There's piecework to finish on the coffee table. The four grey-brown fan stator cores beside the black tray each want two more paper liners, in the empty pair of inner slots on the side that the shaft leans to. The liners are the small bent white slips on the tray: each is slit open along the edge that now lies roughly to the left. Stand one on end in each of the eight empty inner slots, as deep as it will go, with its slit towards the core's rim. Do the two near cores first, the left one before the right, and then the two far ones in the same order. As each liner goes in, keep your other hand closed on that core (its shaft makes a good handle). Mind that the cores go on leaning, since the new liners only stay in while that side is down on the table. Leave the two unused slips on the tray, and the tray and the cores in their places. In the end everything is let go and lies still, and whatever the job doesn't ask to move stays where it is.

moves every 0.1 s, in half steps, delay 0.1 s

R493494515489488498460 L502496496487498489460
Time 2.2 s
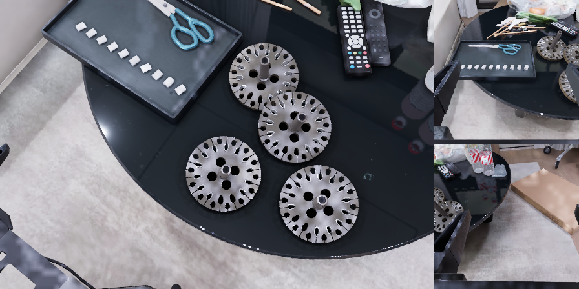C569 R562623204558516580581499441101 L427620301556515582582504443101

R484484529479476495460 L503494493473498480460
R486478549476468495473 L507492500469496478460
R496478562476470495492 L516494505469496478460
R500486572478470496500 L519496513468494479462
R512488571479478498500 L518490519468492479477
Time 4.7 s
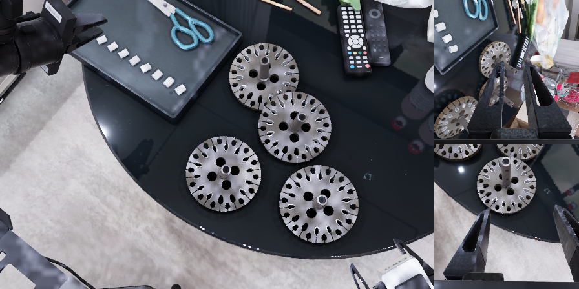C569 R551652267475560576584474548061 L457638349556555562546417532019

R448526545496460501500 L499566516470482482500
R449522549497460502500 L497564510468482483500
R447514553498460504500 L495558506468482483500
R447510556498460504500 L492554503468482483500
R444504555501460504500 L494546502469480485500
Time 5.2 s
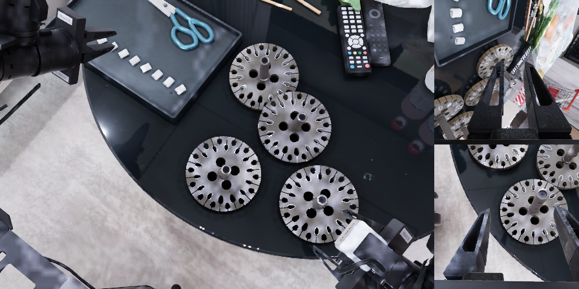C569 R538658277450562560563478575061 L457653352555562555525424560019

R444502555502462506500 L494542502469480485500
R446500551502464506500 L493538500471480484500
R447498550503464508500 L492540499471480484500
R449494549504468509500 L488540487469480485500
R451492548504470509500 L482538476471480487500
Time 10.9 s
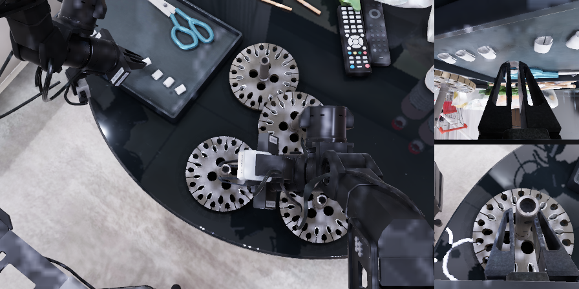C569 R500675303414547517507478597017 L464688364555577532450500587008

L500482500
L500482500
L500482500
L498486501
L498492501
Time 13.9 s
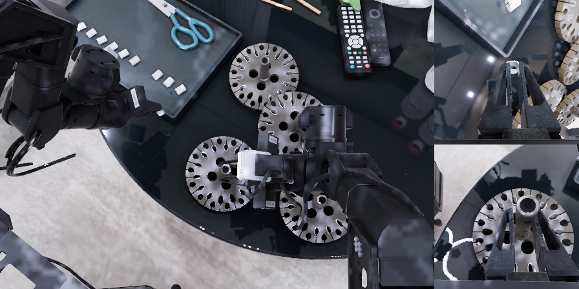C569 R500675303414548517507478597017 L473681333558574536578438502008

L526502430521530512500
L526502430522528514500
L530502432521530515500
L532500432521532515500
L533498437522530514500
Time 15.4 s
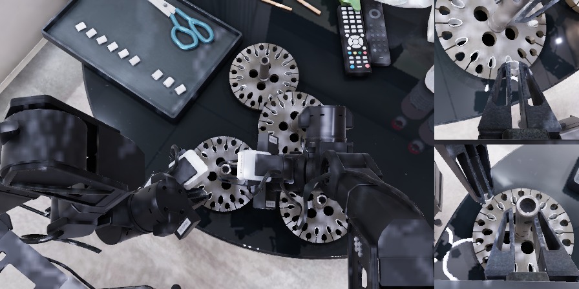C569 R500675303414548517507478597017 L494680294558572537559494420008

L529498469525526511500
L531502475524528510500
L529506479523528511500
L519514496517518510500
L514516505510512507500
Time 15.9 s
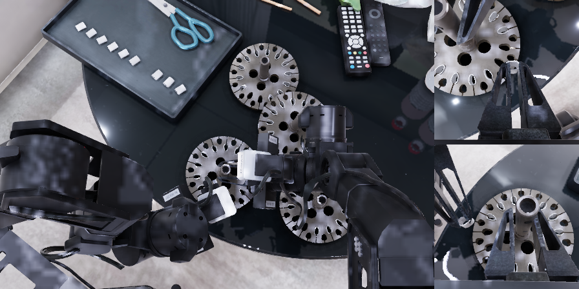C569 R500675303414548517507478597017 L500680289560570539540516410008

L507512507505506504500
L506510508
L506510508
L504510509
L504508509
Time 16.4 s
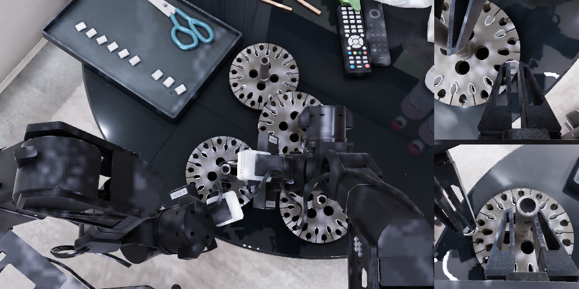C569 R500675303414548517507478597017 L502683290559571538533522408008

L504508509
L506508508
L505508506
L502506503
hold
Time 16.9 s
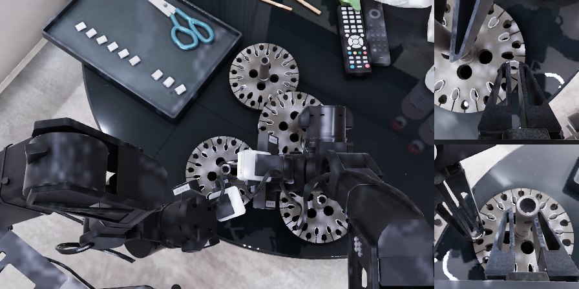C569 R500675303414548517507478597017 L503684292559571539534522408008

hold
hold
L505506504
L509508506
L509508506
L507508507
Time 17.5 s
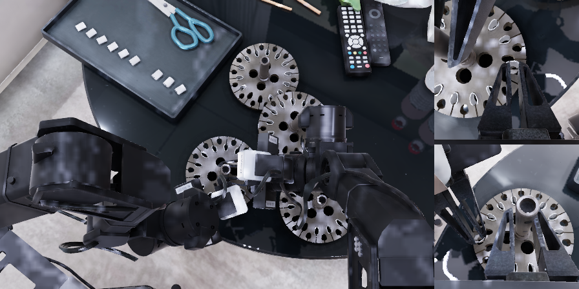C569 R500675303414548517507478597017 L504685292560570539534522408008

L507510510
L505510514
L504506509
L502504506
L503502500
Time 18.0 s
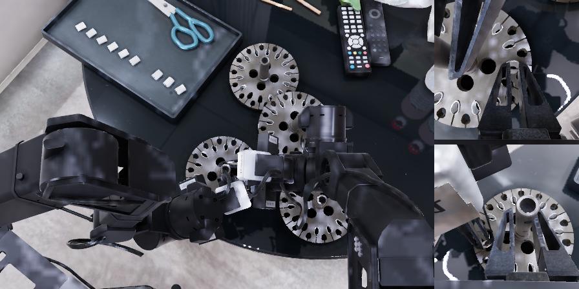C569 R500675303414548517507478597017 L506687295560570539534522408008

hold
hold
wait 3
L503504500
L503504500
L501504502
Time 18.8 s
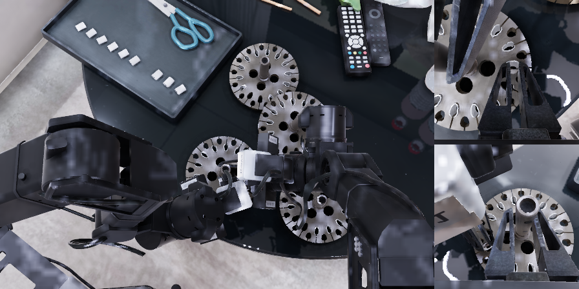C569 R500675303414548517507478597017 L506687295560570539534522408008

L501504502
L501506502
L500506503
L500504503
L501502504
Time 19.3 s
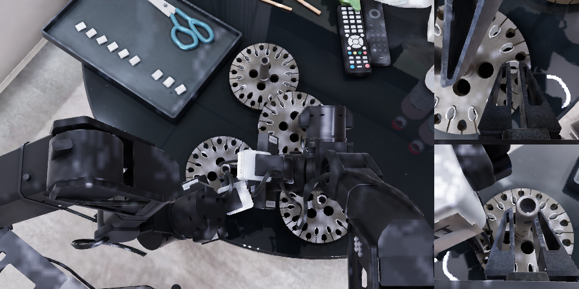C569 R500675303414548517507478597017 L507688295560570538534521408008

L502502503
L502502503
L502502503
L497504502
L494506502
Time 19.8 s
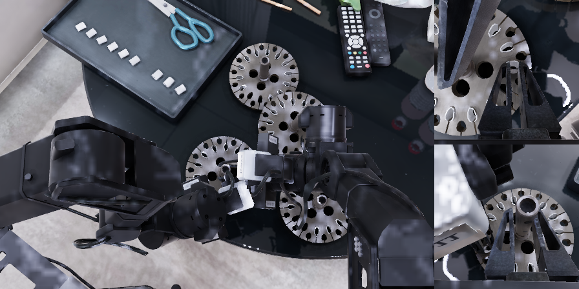C569 R500675303414548517507478597017 L507689295559571538533522408008

L494504502
L497502502
L497502502
hold
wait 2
L500500503500500500510
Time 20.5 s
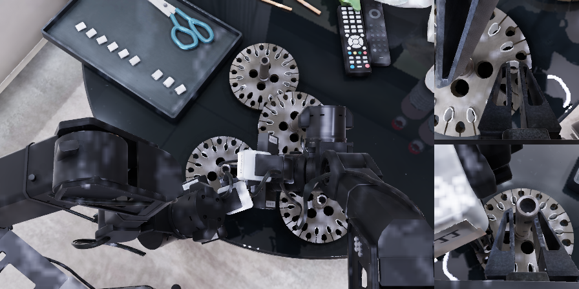C569 R500675303414548517507478597017 L507690295560570538534521408008

L500500503500500500510
L498500501500498500507
hold
hold
hold
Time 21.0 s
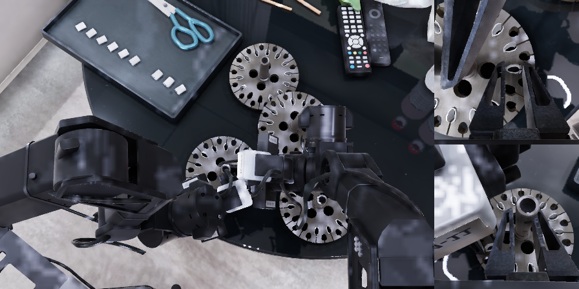C569 R500675303414548517507478597017 L506690296560570539534522409017

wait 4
L486490488
L471480477
L454474481492492496500
L448470493486482491500
L447474519482476488500
L453478537479474488500
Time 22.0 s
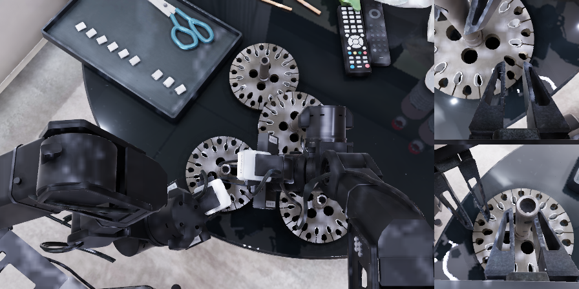C569 R500675303414548517507478597017 L498685293560570539543513411017

L454480553478470486500
L458480555478470486500
L461482555478470486500
L464482556478470486500
L464484556478470486500
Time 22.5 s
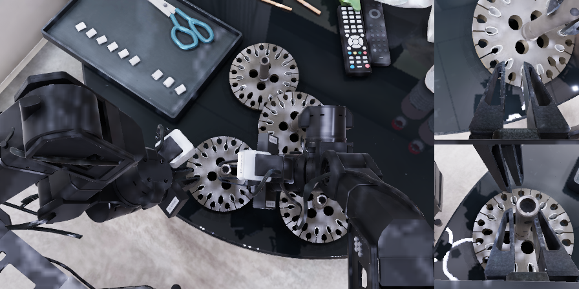C569 R500675303414548517507478597017 L488681305558571540565489425017

L463484559479470485500
L463484559479470485500
L462484557479470485500
L465486557479470485500
L463488559479470485500
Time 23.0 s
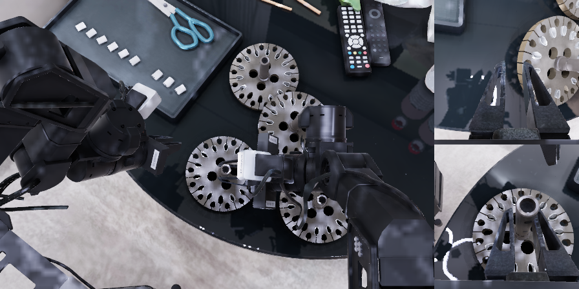C569 R500675303414548517507478597017 L481677317558571541577468445017

L463490559479470485500
L463492559479470485500
L463494559479470485500
L466494562480468482500
L466494562480468482500
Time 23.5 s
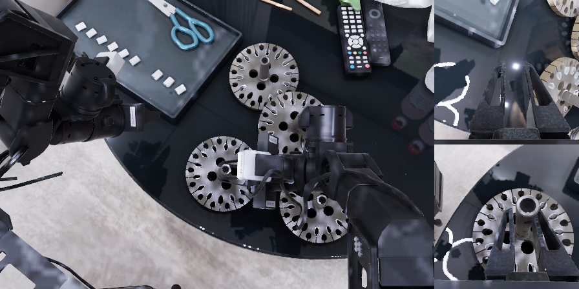C569 R500675303414548517507478597017 L472676330556572541583450475017

L466498562481470484500
L469498559481470484500
L469498557481470484500
L471498553481470484500
L471498553481470484500
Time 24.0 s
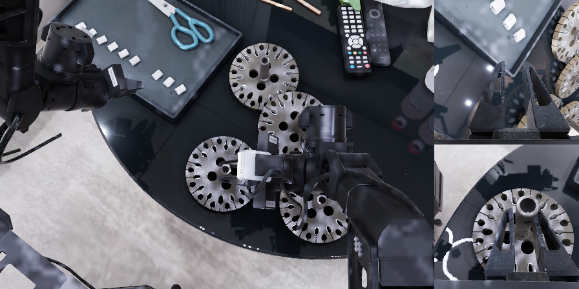C569 R500675303414548517507478597017 L463676344555572542576436512017

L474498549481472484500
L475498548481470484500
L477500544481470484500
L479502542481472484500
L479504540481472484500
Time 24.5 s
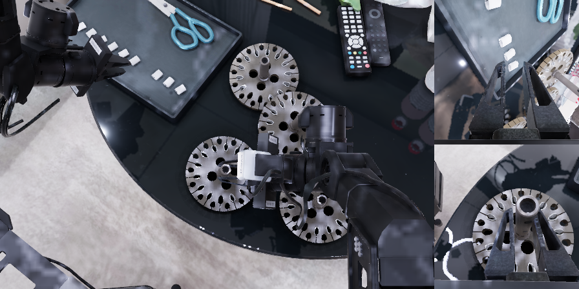C569 R500675303414548517507478597017 L457676354554572543561431540017

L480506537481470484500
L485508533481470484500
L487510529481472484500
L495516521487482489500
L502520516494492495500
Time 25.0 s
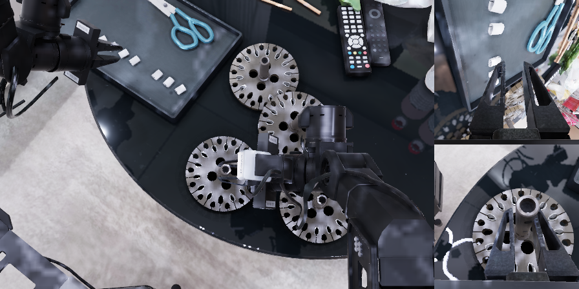C569 R500675303414548517507478597017 L453678363553572545535434566017

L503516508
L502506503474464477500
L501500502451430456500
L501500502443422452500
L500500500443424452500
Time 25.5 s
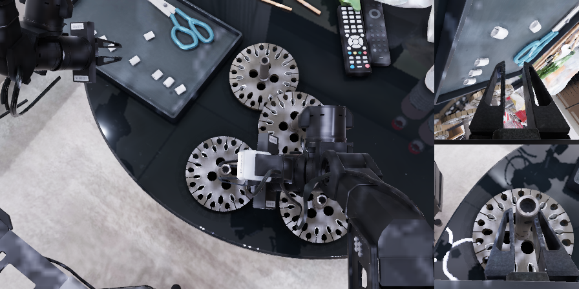C569 R500675303414548517507478597017 L453680364553572545502446584017

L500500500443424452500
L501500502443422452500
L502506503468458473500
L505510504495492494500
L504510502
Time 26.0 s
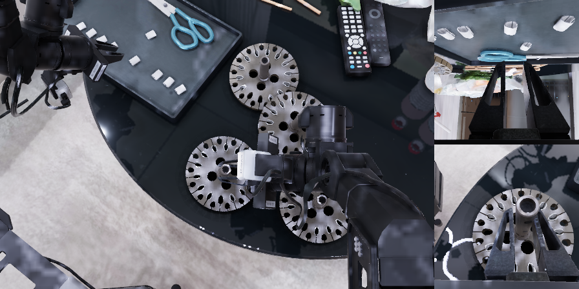C569 R500675303414548517507478597017 L453681365552572545435500576017

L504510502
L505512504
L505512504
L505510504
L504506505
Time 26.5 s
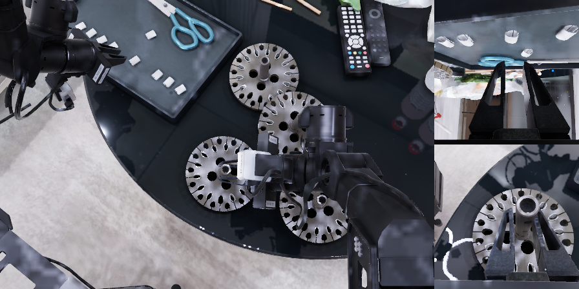C569 R500675303414548517507478597017 L454684365553572545435500576017

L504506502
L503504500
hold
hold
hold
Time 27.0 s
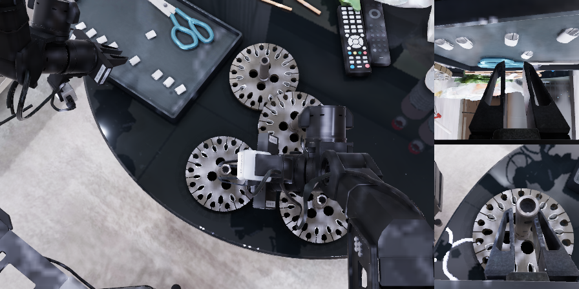C569 R500675303414548517507478597017 L454684365553572545435500576017

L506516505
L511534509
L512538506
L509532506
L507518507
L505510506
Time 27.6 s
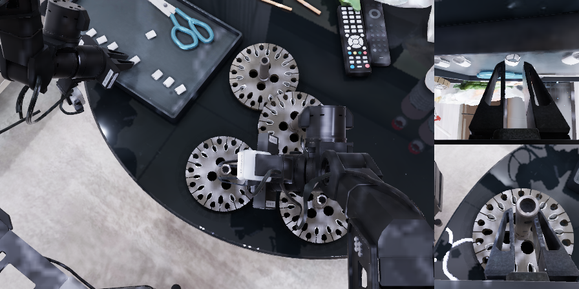C569 R500675303414548517507478597017 L456691367553572545435500576017

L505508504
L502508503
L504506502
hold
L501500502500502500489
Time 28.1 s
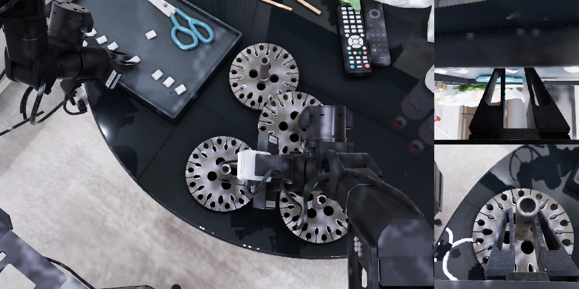C569 R500675303414548517507478597017 L457693367553572545435500576017

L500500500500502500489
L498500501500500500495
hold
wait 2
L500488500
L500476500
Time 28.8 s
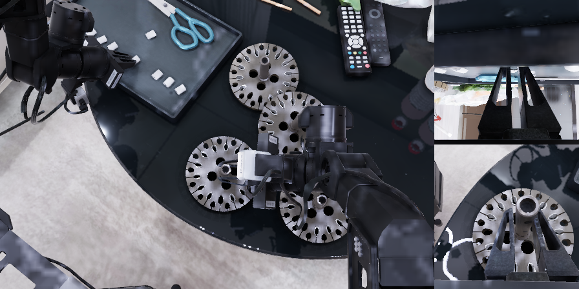C569 R500675303414548517507478597017 L457693368553572545436500577008

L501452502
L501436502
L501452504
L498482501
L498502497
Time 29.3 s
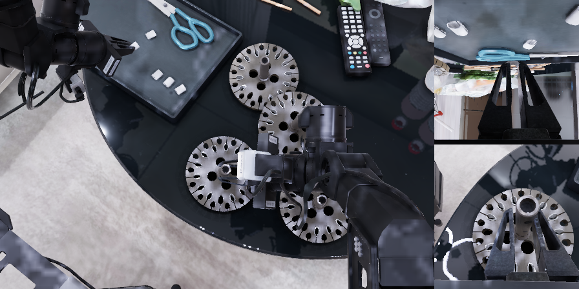C569 R500675303414548517507478597017 L458682369554571546436499577008

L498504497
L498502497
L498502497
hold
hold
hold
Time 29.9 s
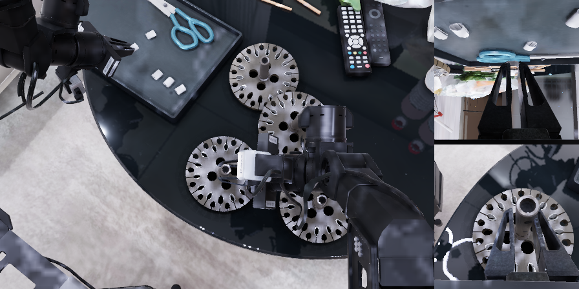C569 R500675303414548517507478597017 L458683368553571545436499577008

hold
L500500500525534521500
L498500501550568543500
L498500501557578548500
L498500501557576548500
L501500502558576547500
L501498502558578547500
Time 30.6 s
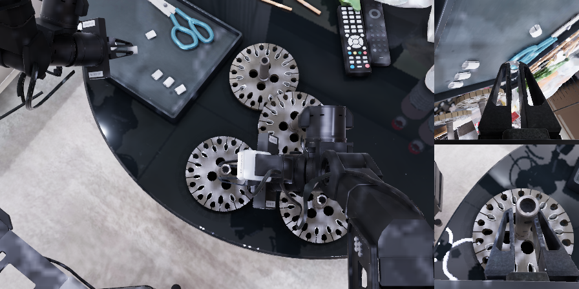C569 R500675303414548517507478597017 L458683368553572545501446584008

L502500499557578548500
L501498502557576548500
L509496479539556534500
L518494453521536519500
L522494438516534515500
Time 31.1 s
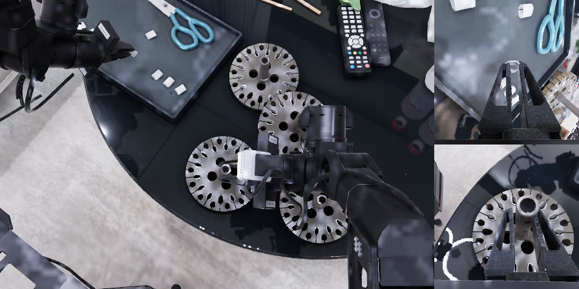C569 R500675303414548517507478597017 L458683367553572545563431536008

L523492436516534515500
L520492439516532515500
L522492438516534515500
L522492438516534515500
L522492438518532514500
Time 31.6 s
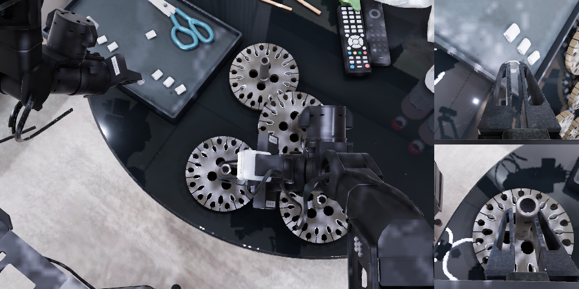C569 R500675303414548517507478597017 L462683352555574539579439505008

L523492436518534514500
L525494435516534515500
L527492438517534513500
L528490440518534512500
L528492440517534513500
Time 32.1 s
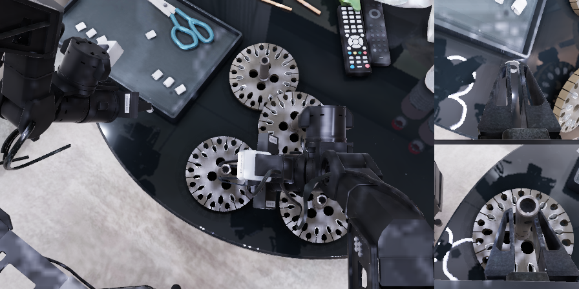C569 R500675303414548517507478597017 L468682335555576534583454469008

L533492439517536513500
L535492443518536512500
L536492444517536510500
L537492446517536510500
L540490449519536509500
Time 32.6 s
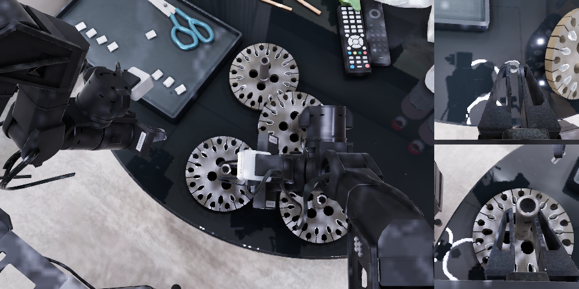C569 R500675303414548517507478597017 L476680322556578529573470439008

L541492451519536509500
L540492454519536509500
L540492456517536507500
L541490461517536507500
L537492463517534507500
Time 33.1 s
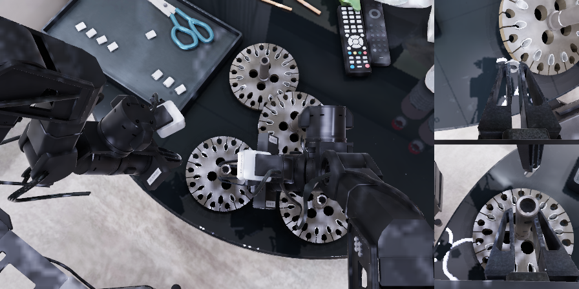C569 R500675303414548517507478597017 L483680310556580523552488415008

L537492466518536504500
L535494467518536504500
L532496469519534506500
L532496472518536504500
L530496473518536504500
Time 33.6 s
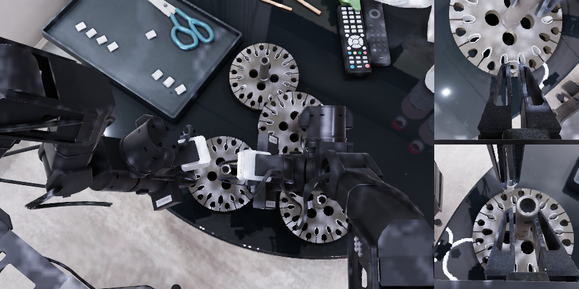C569 R500675303414548517507478597017 L489680302556581518526504403008

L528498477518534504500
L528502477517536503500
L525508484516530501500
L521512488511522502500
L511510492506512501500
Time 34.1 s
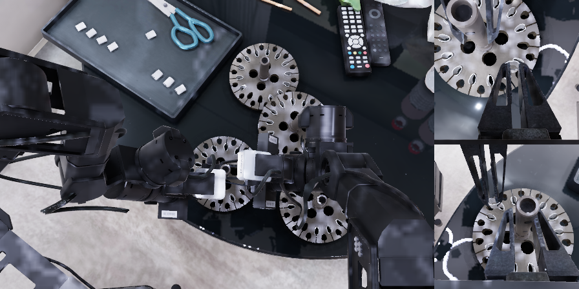C569 R500675303414548517507478597017 L495681297557581513493521402008

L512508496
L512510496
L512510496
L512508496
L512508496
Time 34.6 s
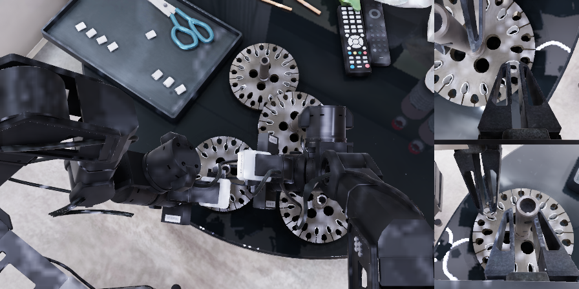C569 R500675303414548517507478597017 L496684295557581512489522403008

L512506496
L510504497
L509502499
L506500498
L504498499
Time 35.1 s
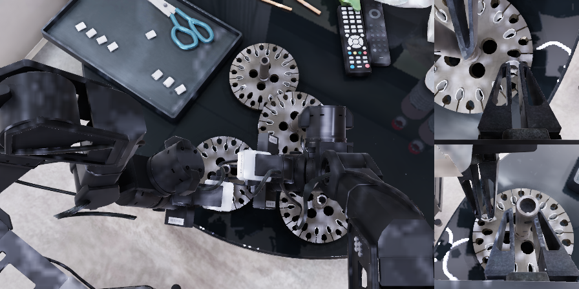C569 R500675303414548517507478597017 L497686295557581512489522403008

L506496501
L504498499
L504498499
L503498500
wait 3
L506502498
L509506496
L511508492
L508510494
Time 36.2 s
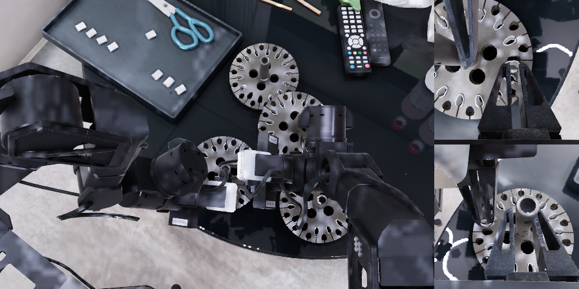C569 R500675303414548517507478597017 L499686295558580512489523403008

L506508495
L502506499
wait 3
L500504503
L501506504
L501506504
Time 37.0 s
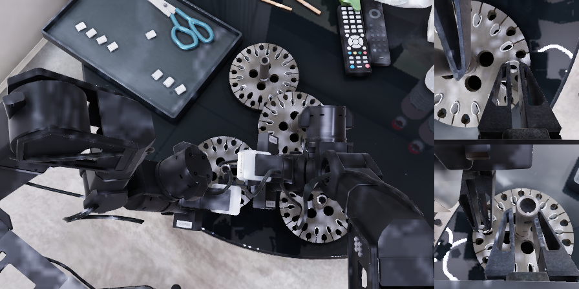C569 R500675303414548517507478597017 L501687294558580512489523403008

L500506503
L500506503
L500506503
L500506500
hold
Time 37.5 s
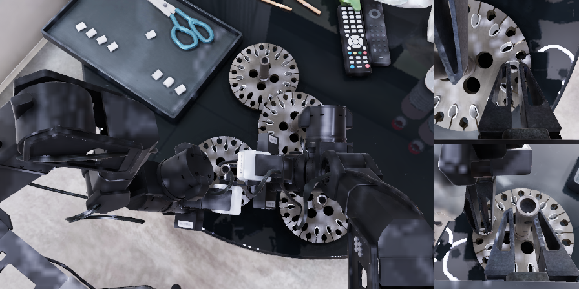C569 R500675303414548517507478597017 L501688294558580512489522403008

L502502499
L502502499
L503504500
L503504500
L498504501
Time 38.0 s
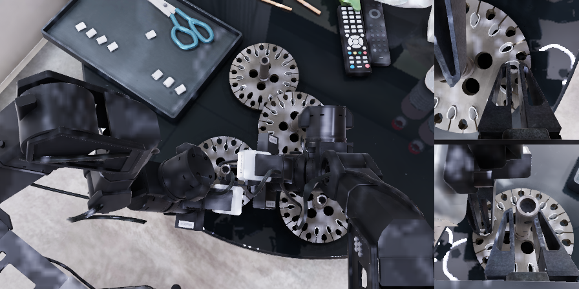C569 R500675303414548517507478597017 L501689294558581512489522403008

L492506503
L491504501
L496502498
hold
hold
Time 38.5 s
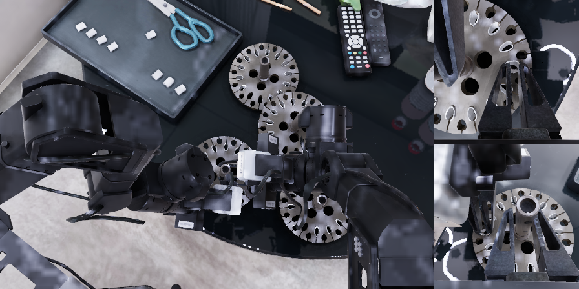C569 R500675303414548517507478597017 L501690294558580513489523403008

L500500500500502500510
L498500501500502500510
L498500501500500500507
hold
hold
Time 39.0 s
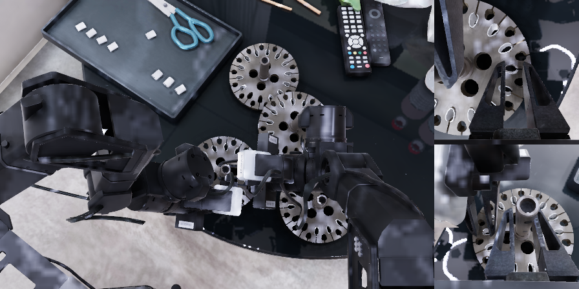C569 R500675303414548517507478597017 L502689294559580512489523403017

hold
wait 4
R500500500500500500520 L481490494
R500500500500500500520 L463478490
R500498503501500502513 L450470506493488497500
R499492506 L452466525486476495500
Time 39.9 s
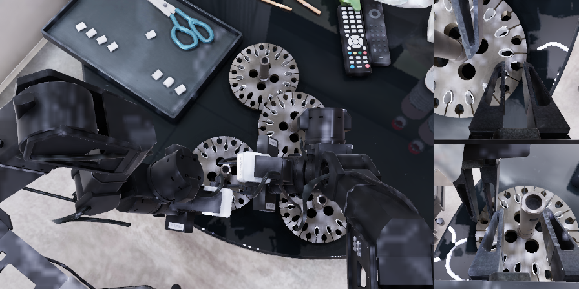C569 R500676302414548516507480598035 L496688294558581512490522403017

R510472503 L454470548484468495500
R520454500 L463474559483466493500
R536440496 L469478567483464493500
R550432498 L473480569483464493500
R560436494502504503500 L474480570481466491500
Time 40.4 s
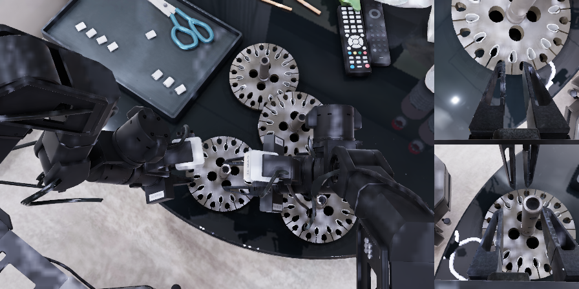C569 R503670300413548514506481598035 L487682306558580516518506402017

R561442493504504505500 L475480572481466491500
R563450489502504503525 L475480572483464490500
R564452486501504502525 L481478573483464490500
R564454486502504503514 L479480574483464490500
R565456488 L481480576483464487500
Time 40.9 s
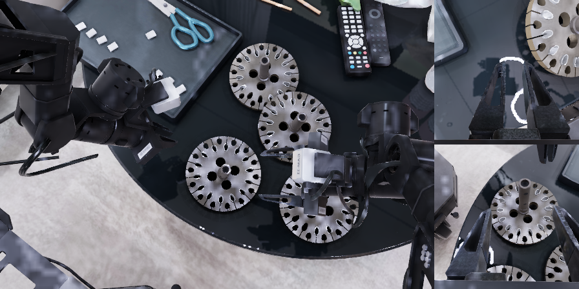C569 R516660297412546516508482598058 L480679320557580519544489411017

R563466489501504502500 L478484575483466487500
R562472487 L477488574483466490500
R559484487502504503500 L478488575483466490500
R558494488502504503500 L479488577483466487500
R552512487500504503500 L477492578483466487500
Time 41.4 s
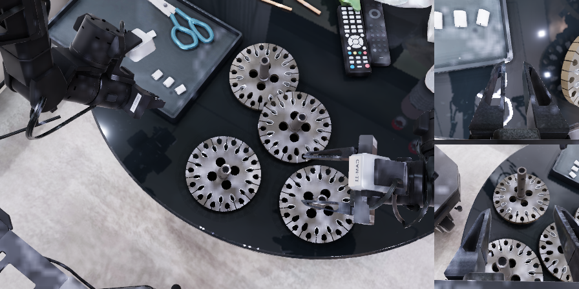C569 R530651293412543518510480597060 L474676337558578523567470432017

R546520489498504504500 L476496576483466487500
R539526492 L477500574483466487500
R533532494500504503500 L477500571483468487500
R528534495 L479502567483468487500
R525532494500504503500 L481502566482468488500
